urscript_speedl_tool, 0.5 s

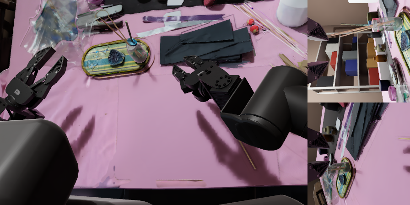R -123 729 261, -49 67 56, -79 -6 -61, 26. L -449 665 302, 60 11 79, -79 -4 61, 43. Camera 894, -25 94 22, 97 26 0

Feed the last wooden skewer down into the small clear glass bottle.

speedl(in_tool([0.103, -0.037, 0.018, 0.08, 0.38, 0.09]), a=5) # right
rq_move(192) # right
speedl(in_tool([0.000, 0.000, 0.000, 0.00, 0.00, 0.00]), a=5) # left
rq_move(154) # left
